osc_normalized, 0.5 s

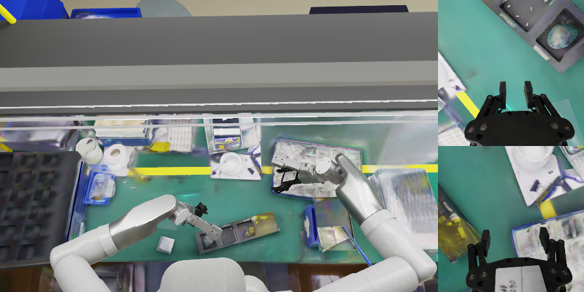R 443 -261 177, 23 52 -82, 91 -41 -1, 69. L 339 35 126, 12 -31 -94, -75 60 -29, 25. Camera 49 -35 1315, 44 -1 -90, -7 -100 -2

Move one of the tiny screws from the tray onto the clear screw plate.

[-0.006, 0.013, -0.002, 0.001, 0.002, 0.004, -0.98, -0.192, -0.332, -0.162, 0.377, 0.014, -0.737, 0.58]
